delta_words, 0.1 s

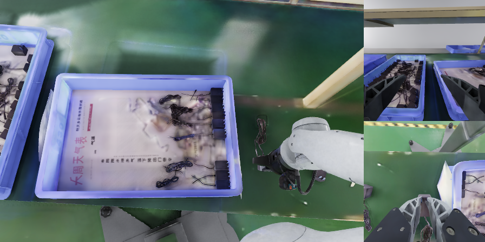R 304 750 132, -2 100 -5, -100 -2 7, 15. L -515 607 36, 1 25 97, 100 2 -1, 79. Camera 868, 5 93 35, 100 -5 0

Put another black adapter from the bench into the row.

R left 2 up 12 away 1 tipaway 2 ccw 13 close 15
